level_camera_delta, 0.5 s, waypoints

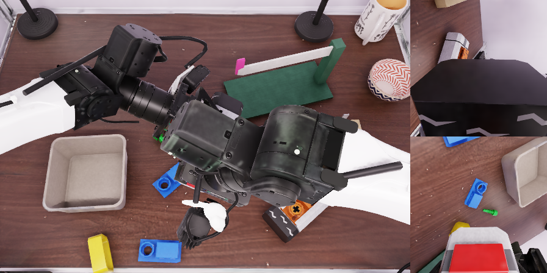R -3 495 168, -32 91 26, -88 -39 26, 60. L 15 501 245, 88 40 -25, 39 -92 -9, 74. Camera 723, 0 90 43, 100 0 0

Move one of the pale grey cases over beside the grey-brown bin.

R501501500500500500534 L500497499500501499459
